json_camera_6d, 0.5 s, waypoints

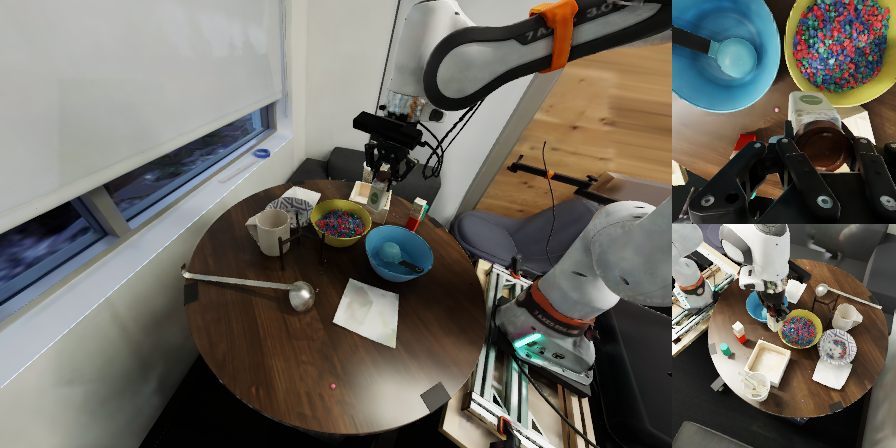R 122 -106 596, -11 75 66, -78 -48 41, 43. Camera 468, 12 -75 -65
{"arm": {"position": [0.122, -0.106, 0.596], "rotation": [-0.620, 0.463, -0.633, -0.776, -0.480, 0.409], "gripper": 0.043}}

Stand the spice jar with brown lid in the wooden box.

{"arm": {"position": [0.129, -0.163, 0.688], "rotation": [-0.600, 0.469, -0.649, -0.792, -0.464, 0.397], "gripper": 0.003}}
